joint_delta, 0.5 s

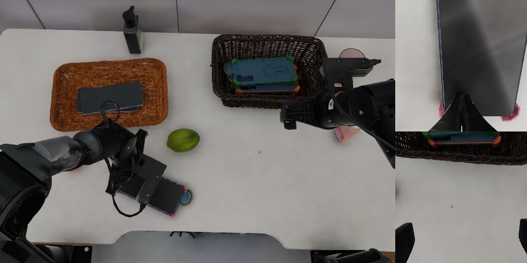R joints 14 76 -61 1 58 10, 295 -226 237, 31 14 -94, 12 -99 -10, 98. L joints -34 105 -45 -1 36 80, 221 156 41, -2 1 -100, -92 39 2, 0. Camera 3 1 907, 35 0 -94, 2 -100 1

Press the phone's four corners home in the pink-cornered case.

R500500500500500500501 L514531524504443518500
